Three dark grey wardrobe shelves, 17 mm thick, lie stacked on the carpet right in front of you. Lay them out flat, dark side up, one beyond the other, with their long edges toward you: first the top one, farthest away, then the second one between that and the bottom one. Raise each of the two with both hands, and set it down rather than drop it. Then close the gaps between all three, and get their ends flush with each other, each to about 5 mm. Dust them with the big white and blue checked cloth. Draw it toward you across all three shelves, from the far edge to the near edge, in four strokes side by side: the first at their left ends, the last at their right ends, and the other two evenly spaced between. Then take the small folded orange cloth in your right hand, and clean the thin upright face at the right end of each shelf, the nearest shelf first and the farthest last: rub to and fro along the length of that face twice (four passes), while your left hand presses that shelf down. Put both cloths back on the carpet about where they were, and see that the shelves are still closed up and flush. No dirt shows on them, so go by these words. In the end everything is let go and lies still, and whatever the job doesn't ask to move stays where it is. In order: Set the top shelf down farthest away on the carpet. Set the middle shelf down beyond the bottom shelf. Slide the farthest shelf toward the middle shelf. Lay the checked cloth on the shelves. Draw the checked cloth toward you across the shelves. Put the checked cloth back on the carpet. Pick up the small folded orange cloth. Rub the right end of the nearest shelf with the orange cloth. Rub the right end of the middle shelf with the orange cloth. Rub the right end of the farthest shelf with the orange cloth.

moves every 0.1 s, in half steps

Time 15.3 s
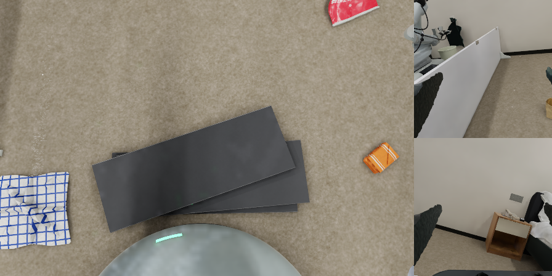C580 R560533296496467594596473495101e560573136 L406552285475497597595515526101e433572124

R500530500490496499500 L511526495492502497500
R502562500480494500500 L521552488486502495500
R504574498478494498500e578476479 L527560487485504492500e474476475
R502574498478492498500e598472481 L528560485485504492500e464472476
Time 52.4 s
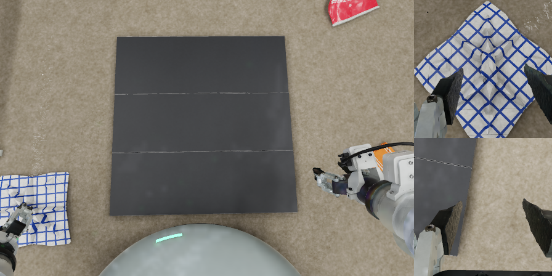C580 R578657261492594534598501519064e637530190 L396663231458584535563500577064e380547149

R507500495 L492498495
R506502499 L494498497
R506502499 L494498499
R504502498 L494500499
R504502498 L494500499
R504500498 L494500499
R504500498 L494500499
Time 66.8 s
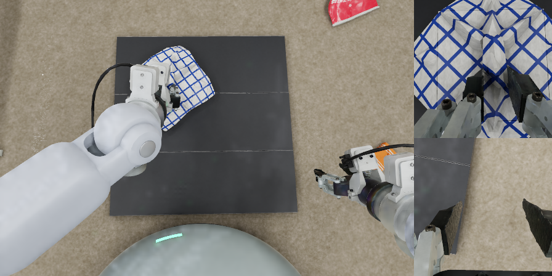C580 R578657260493594534598501518064e637529189 L484661313509581558599500485023e417573209

L518502568504500500490
L515504570
L513510570504498500490e541482556
L512508567e539480554
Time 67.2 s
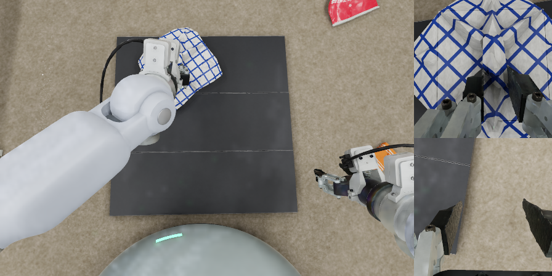C580 R578657260493594534598501518064e637529189 L489662327509579560599500485023e426571219

L502520564
L498532566
L490534557
L486542543
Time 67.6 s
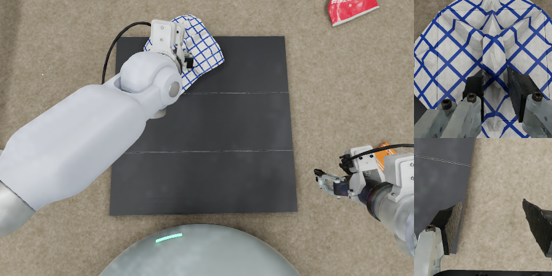C580 R578657260493594534598501518064e637529189 L491666338510579561599499485023e435568227

L487550535
L488550519
L485542509
L487528485
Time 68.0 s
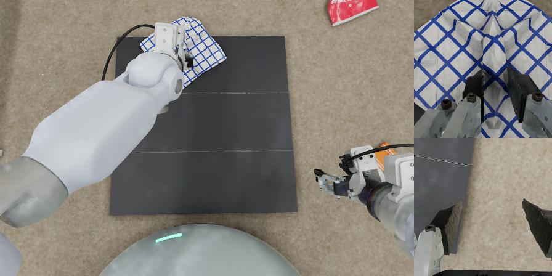C580 R578657260493594534598501518064e637529189 L490675342509579561599500485023e445566231

L489516467
L494514439492498501490
L502512422488496501490
L511506427488498499490
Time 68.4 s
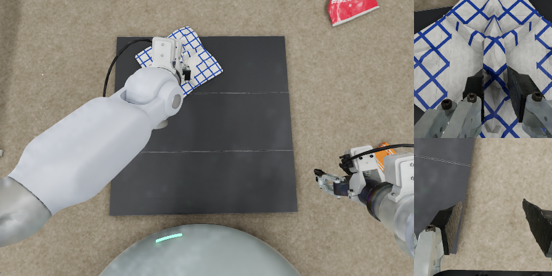C580 R578657260493594534598501518064e637529189 L488677332506581558599501488023e438570225

L515504427488500499490
L511504423488498499490
L512504421488498499490
L511504423488498499490e466508475
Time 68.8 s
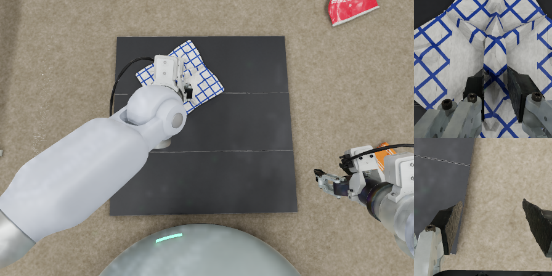C580 R578657260493594534598501518064e637529189 L489677318505586551600500490023e431573219

L510504421488498499490e468506477
L510504423488498499490
L510504421488498499490
L510502421488498499490
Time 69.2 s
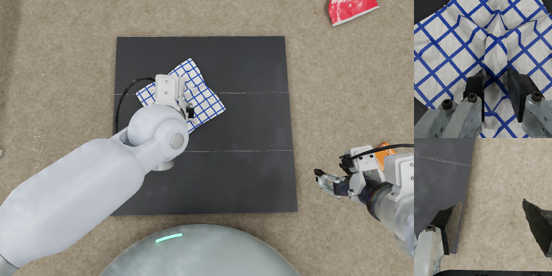C580 R578657260493594534598501518064e637529189 L489677303503589545600500493022e426575213

L508504420486498501490
L508504422486498501490e480502482
L508504422488496499490e477500484
L503504424490498501490
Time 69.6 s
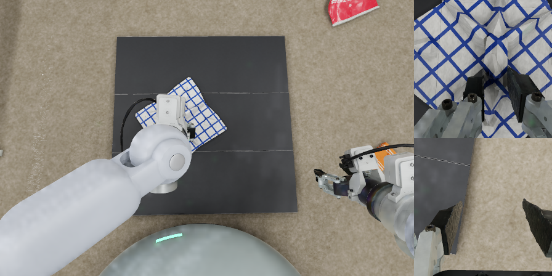C580 R578657260493594534598501518064e637529189 L490677288502593537600500496022e422576209

L506504422488498501490
L508504420488498499490
L506504422488498499490
L504504422488496501490e483500484
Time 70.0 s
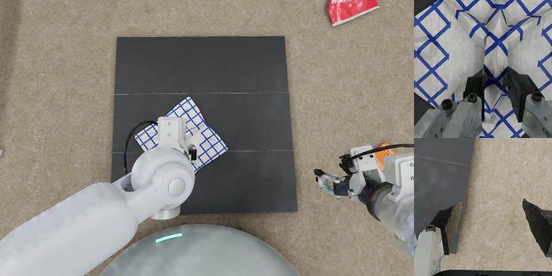C580 R578657260493594534598501518064e637529189 L490677273500595530600500498022e419577203

L506502422490496501490e483498486
L505502424490500501490
L504504420492500499490
L504504422
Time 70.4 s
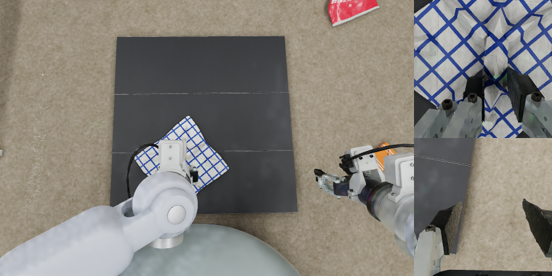C580 R578657260493594534598501518064e637529189 L491677259500597525600500500022e416577199

L503506426
L505504452
L502502460
L500502462
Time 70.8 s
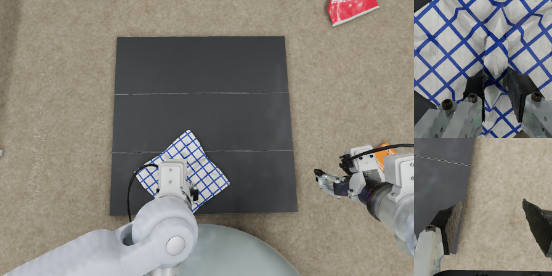C580 R578657260493594534598501518064e637529189 L491677250500597525600500500022e414578194

L500504460
L501504468
L501504474
L500504476
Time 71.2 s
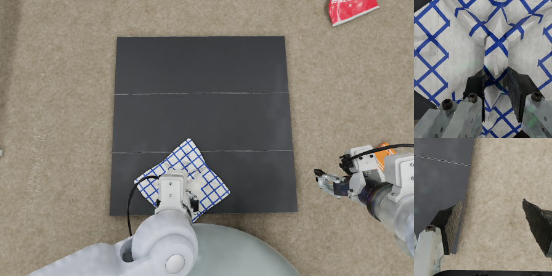C580 R578657260493594534598501518064e637529189 L492677245500597525600500499022e413578191

L500502480
L500500480
L498500482
L498500480
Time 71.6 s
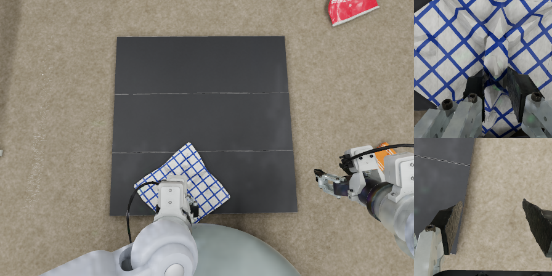C580 R578657260493594534598501518064e637529189 L492677243500597525600500499022e412578190

L499500486
L501502492
L500502496
L500502496
L500502496
L500502496
L500502496
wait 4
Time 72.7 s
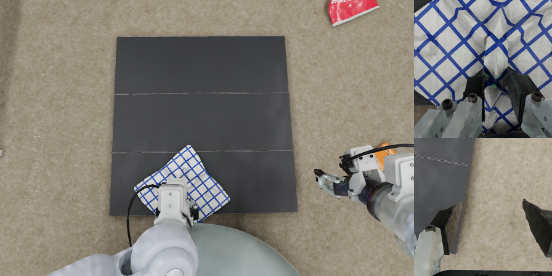C580 R578657260493594534598501518064e637529189 L492676241500597525600500499022e412578189

L498500500500500500518
L498496500500500500518
R470502495498502498500 L500494500500500500534
R441502490496504498500 L501488506500500500524
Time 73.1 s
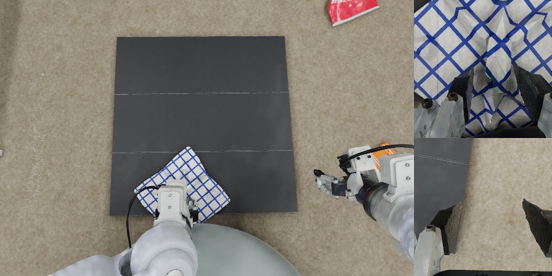C580 R576657259496594533599499517064e636532189 L491676240500597524600501499048e412578189

R421500488 L501488508500500500515
R425500491498504504500 L501472512502500498506
R425502489498504502500 L503454514
R427500491498504502500 L502452516
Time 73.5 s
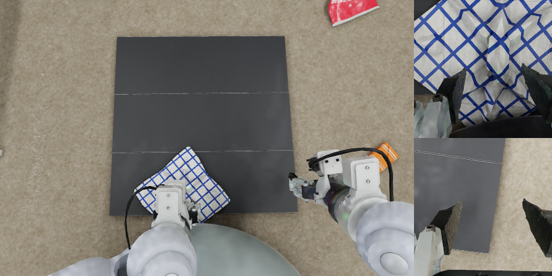C580 R562658257496595532599499514064e631543190 L491671240500597523600501499059e410577189

R427500487 L494450522504502498500
R425500489498504502500 L479448526
R427500489 L479450528504504498500
R427500491498504502500 L467456533506508499500
